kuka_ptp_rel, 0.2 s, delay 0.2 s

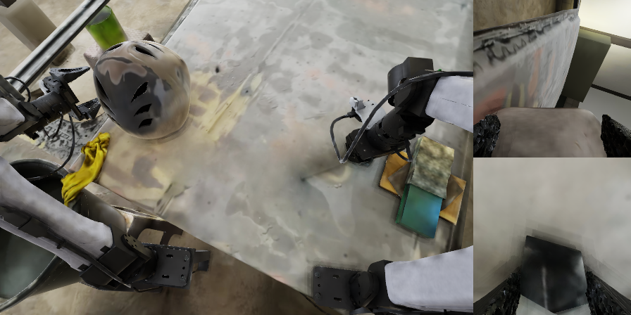R joints -4 100 58 -45 -3 -26, 297 -244 15, 4 4 -100, 37 -93 -2, 54. L joints 48 123 69 3 68 -54, 413 449 75, 84 -46 -29, 35 6 93, 83. Camera 53 0 552, 36 9 -93, 11 -99 -6

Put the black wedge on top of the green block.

R: PTP_REL {A1 -5.62, A2 -2.24, A3 2.79, A4 -5.42, A5 -0.75, A6 -5.73}
R: GRIP(13.2)
L: GRIP(82.4)
